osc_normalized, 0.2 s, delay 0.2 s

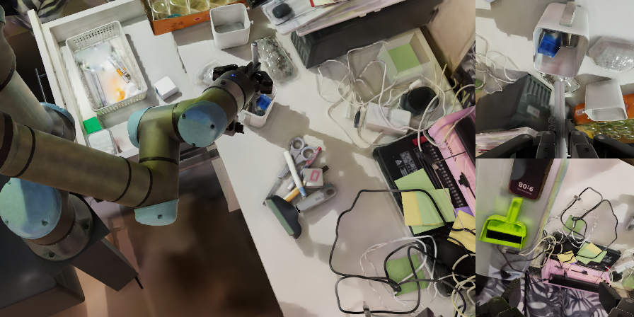R 378 -368 433, 47 1 -88, 0 100 1, 88. L 533 259 180, 70 31 -65, -51 85 -14, 13. Camera 115 -175 1371, 21 24 -95, 76 -65 0

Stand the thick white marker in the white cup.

[0.000, 0.000, 0.000, 0.000, 0.000, 0.000, -1.00, 0.000, -0.001, -0.011, 0.003, 0.001, 0.001, 1.00]
